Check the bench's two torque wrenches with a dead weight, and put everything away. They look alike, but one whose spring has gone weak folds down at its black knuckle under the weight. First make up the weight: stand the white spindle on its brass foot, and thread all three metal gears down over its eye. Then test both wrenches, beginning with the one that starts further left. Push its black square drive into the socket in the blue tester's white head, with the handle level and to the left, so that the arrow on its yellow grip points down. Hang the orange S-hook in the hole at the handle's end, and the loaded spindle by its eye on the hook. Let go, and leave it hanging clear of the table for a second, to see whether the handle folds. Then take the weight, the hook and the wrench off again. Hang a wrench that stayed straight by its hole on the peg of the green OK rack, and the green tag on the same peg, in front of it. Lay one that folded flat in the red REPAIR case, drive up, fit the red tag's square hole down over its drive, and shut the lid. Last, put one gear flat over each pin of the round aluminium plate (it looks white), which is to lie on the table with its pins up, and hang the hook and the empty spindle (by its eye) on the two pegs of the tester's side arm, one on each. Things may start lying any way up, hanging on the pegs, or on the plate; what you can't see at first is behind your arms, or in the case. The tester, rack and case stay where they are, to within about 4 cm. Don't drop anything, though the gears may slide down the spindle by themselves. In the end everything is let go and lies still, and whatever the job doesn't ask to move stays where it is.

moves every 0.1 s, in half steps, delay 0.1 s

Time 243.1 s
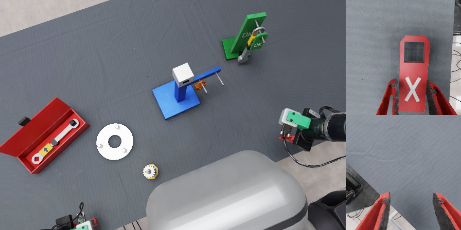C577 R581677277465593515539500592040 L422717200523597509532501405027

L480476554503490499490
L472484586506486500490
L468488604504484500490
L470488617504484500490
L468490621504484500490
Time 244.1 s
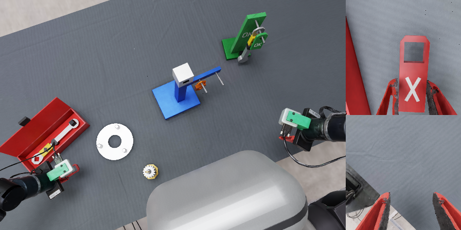C577 R581677277465593515539500592040 L405709248519596520558505419027

L474488621500482500490
L474490617502480501490
L475490613500480500490
L481492594499484502490
L487492579499488502490
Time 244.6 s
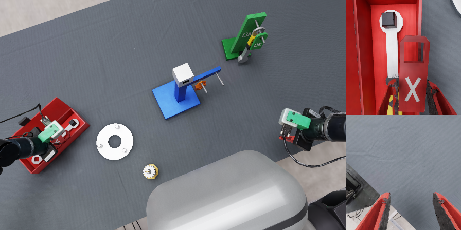C577 R581677277465593515539500592040 L398707273515596523571506430027

L498496542500494500490
L500498515
hold
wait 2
L507502505
L511504511496498500490
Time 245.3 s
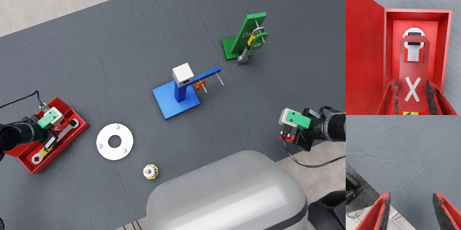C577 R581677277465593515539500592040 L397706281513596524573507432027

L511508511
L513508512
L508510507
L505512504
L504516502
